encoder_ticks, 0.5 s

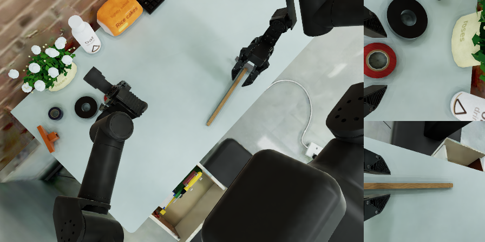R joints -30 -88 72 -99 -16 -17 47, 267 -335 56, -7 51 -85, 99 15 1, 34. L joints -55 13 -79 -69 107 17 65, 551 9 30, 50 6 -87, 11 -99 0, 80. Camera 199 22 998, 11 -12 -99, -73 -69 0
1703,1052,2868,921,1863,1854,2579,34,1420,2191,1144,1261,3269,2237,2790,80

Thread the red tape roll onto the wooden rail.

1713,1088,2877,959,1882,1850,2565,34,1426,2182,1137,1285,3261,2232,2774,80
